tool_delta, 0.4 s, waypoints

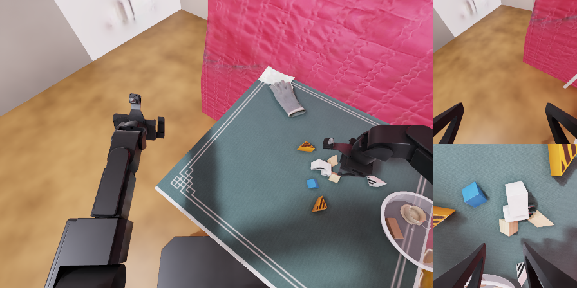R 413 577 244, -1 100 0, 43 0 90, 46. L -237 519 393, -9 54 84, 99 14 1, 99. Base. Camera 667, 0 87 50, 100 -1 0

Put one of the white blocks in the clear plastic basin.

R548521512500501483501 L500500500500500500500 B500500500
